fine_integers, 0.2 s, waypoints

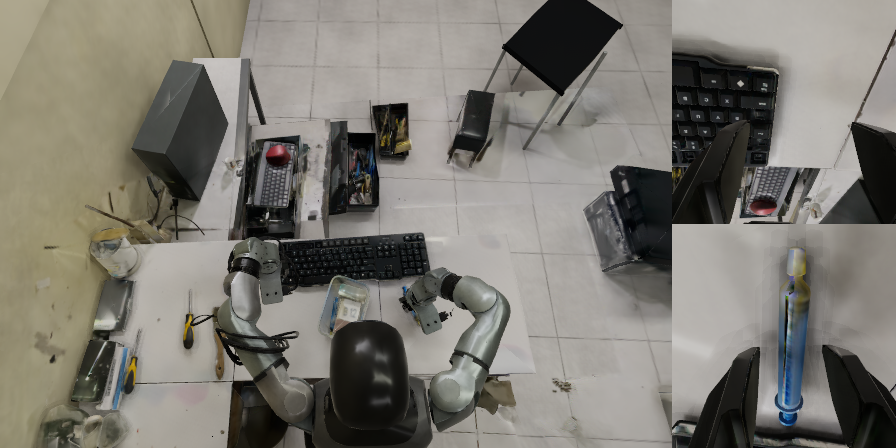R 241 -147 18, -1 0 -100, -33 95 0, 36. L 308 233 109, 2 12 -99, -16 98 12, 59. Camera 15 49 1096, 40 1 -91, -2 -100 -2
24105,-14681,1830,5172,-30866,-35,3555,30847,23329,10876,-2436,30988,1916,5910

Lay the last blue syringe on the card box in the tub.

24271,-14775,1440,5168,-30933,36,0,30871,23313,10897,-2441,30982,1932,5809
